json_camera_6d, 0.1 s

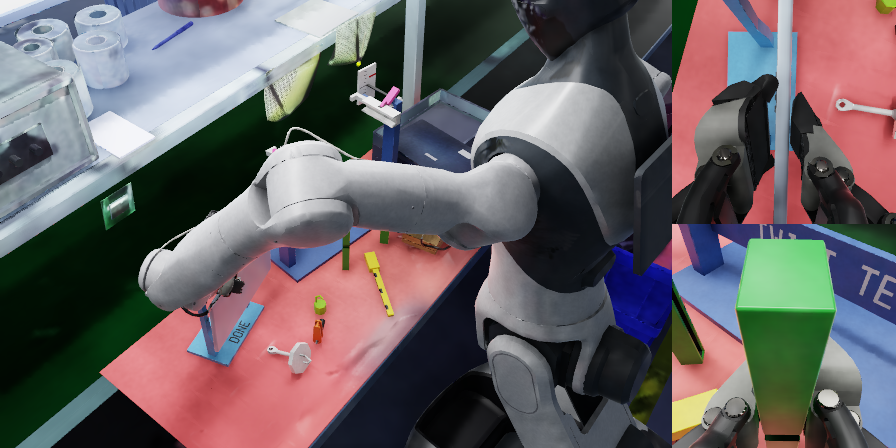R 93 -21 1526, -97 3 22, 13 -71 69, 11. L -202 109 1226, 18 9 98, 94 29 -20, 7. Camera 1140, 0 -72 -69
{"right": {"position": [0.093, -0.021, 1.526], "rotation": [-0.181, -0.699, -0.692, 0.133, -0.715, 0.687], "gripper": 0.011}, "left": {"position": [-0.202, 0.109, 1.226], "rotation": [0.301, -0.953, 0.031, 0.936, 0.289, -0.203], "gripper": 0.007}}

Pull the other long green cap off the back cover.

{"right": {"position": [0.091, -0.019, 1.528], "rotation": [-0.173, -0.707, -0.686, 0.143, -0.707, 0.693], "gripper": 0.000}, "left": {"position": [-0.201, 0.111, 1.226], "rotation": [0.301, -0.953, 0.037, 0.935, 0.287, -0.209], "gripper": 0.000}}
